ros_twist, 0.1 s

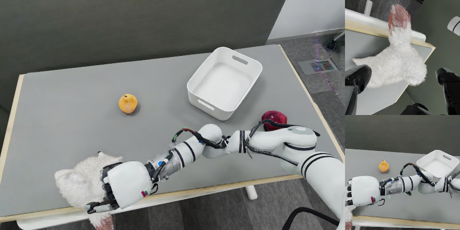R 246 396 154, 28 64 -71, -32 76 56, 93, tips 28 12 151, 27 136 163, 0 67 90, -19 65 80, -38 66 75. Camera 88 271 758, 47 -16 -87, -32 -95 0

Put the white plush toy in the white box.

twist: {linear: {x: -0.019, y: 0.019, z: 0.008}, angular: {x: -0.03, y: -0.10, z: 0.12}}
gripper: {position: 0.093}
thumb: {thumb_x: 0.000, thumb_y: 0.000, thumb_z: 0.000}
index: {index_x: 0.000, index_y: 0.000, index_z: 0.000}
middle: {middle_x: 0.000, middle_y: 0.000, middle_z: 0.000}
ring: {ring_x: 0.000, ring_y: 0.000, ring_z: 0.000}
little: {little_x: 0.000, little_y: 0.000, little_z: 0.000}
